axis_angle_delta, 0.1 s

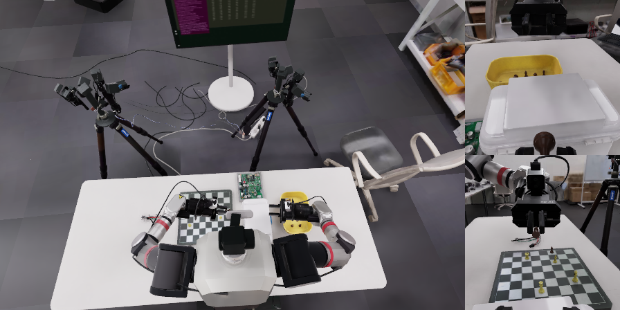R 260 -206 242, 14 99 -4, 99 -14 -1, 30. L 279 34 225, -11 -97 -22, -99 11 2, 11. Camera -90 7 1497, 48 -2 -88, -6 -100 -1

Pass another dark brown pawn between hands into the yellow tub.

right position: -0.1 3.1 -0.1; rotation: 0.94 -0.26 0.23 2.1
left position: -0.3 -5.8 1.1; rotation: -1.00 0.04 -0.09 10.8; gripper: 0.0
